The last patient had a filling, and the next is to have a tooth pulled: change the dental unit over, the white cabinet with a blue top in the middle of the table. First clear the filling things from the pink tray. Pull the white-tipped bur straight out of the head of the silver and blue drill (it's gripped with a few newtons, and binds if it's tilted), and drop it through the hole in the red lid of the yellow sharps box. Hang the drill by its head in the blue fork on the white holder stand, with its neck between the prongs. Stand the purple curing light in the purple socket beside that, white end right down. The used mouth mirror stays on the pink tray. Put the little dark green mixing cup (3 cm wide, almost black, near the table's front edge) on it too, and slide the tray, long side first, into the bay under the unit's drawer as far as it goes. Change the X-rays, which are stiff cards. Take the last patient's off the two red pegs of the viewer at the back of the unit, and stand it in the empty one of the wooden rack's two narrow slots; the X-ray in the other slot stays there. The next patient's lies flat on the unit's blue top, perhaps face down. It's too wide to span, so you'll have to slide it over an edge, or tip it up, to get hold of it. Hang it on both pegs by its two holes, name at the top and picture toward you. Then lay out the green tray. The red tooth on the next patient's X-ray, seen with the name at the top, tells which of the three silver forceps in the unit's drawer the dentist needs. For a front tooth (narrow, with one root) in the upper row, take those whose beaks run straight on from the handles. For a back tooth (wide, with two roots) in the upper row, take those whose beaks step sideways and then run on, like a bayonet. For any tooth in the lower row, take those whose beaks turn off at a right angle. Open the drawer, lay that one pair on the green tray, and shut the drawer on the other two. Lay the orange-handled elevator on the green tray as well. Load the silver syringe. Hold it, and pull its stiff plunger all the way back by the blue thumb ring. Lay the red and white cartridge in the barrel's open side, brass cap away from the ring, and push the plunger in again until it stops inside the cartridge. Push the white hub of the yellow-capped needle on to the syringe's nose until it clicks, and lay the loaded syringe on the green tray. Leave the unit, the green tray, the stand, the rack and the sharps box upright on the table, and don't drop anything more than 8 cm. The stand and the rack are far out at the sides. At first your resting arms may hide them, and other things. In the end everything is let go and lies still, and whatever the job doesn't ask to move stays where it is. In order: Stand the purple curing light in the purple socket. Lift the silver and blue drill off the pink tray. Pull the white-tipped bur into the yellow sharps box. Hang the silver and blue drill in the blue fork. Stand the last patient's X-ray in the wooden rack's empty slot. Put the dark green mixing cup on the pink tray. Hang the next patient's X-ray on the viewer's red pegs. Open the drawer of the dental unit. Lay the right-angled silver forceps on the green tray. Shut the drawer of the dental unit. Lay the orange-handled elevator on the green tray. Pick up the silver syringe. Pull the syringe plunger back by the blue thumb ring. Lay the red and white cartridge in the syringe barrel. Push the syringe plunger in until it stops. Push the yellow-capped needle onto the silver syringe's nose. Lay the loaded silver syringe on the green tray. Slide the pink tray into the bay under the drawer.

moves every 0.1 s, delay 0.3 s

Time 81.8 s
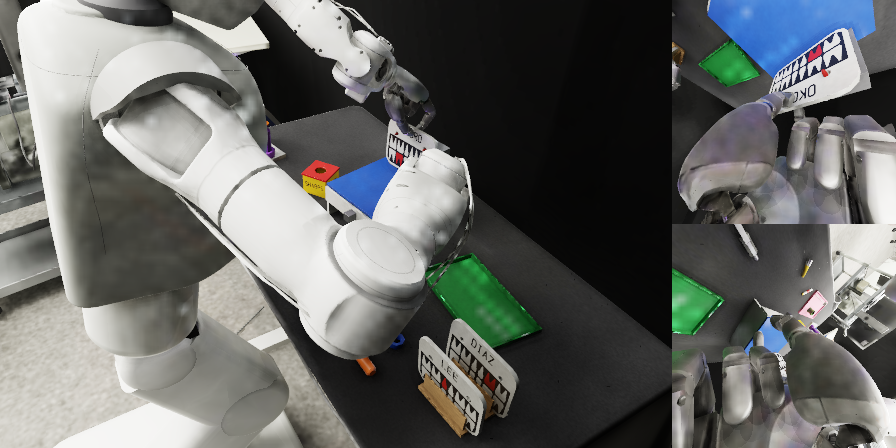C539 R532662447467593518420482443023e504599344 L542651513514599492574495568004e448561525

hold
hold
hold
hold
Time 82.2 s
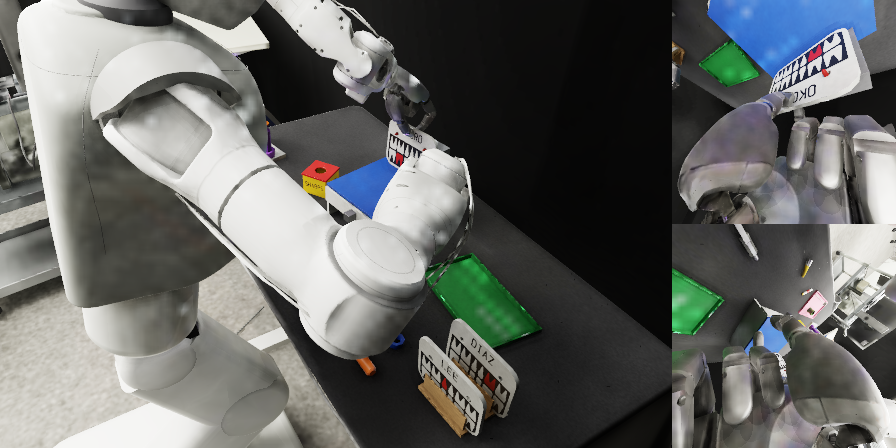C539 R532662447467593518420482443023e504599344 L542651513514599491574496568004e449560524

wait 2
L500500500500500500520
L500500500500500500520
L500500500500500500511
hold
